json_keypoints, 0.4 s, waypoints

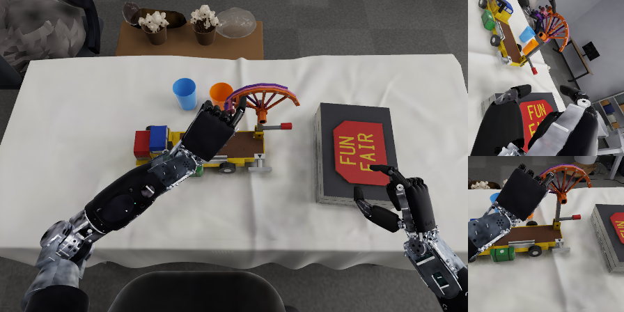R 320 -282 202, 77 59 -22, 51 -38 77, 43, tips 28 8 145, 17 73 142, 2 26 75, -14 30 76, -32 34 79. L 475 -26 219, 86 -47 -19, -8 -50 86, 62, tips -16 5 143, -6 90 138, 6 33 70, 22 35 69, 39 39 69. Camera 112 -23 772, 42 0 -91, -1 -100 0
{"right": {"points": [227.3, -353.1, 228.2, 304.2, -269.9, 177.5, 336.4, -294.0, 226.1], "thumb": [28.0, 8.4, 145.4], "index": [16.9, 73.0, 142.3], "middle": [1.8, 26.4, 74.8], "ring": [-14.4, 29.6, 76.1], "little": [-31.7, 33.7, 78.9]}, "left": {"points": [371.3, 29.6, 242.7, 471.8, -46.8, 255.0, 478.0, -5.6, 183.8], "thumb": [-15.9, 5.1, 142.6], "index": [-6.3, 89.8, 137.7], "middle": [5.7, 33.1, 69.6], "ring": [22.1, 34.6, 68.6], "little": [38.7, 38.7, 69.5]}}

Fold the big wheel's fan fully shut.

{"right": {"points": [227.5, -353.1, 228.3, 302.6, -268.6, 175.1, 338.2, -295.2, 228.8], "thumb": [27.9, 8.9, 145.4], "index": [16.9, 72.8, 142.3], "middle": [1.8, 26.4, 74.7]}, "left": {"points": [371.4, 23.5, 254.9, 470.3, -61.3, 269.5, 479.4, 0.6, 184.2], "thumb": [-16.1, -1.0, 142.4], "index": [-6.9, 96.9, 136.7]}}
